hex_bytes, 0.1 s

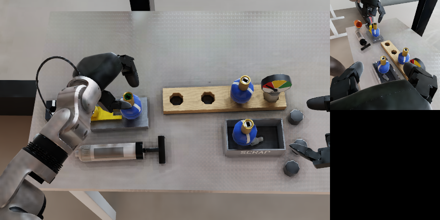R 219 680 258, -82 41 40, 44 0 90, 74, tips -16 38 130, -18 123 127, -47 42 59. L -94 747 352, 48 87 -14, 28 0 96, 36, tips 8 62 125, 9 106 132, 45 42 56. Camera 865, -3 92 39, 100 3 0

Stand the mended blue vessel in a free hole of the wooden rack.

8008008008008008002DA80080080080080080080080080081980282680B7E58058FD800800800800800800800800800
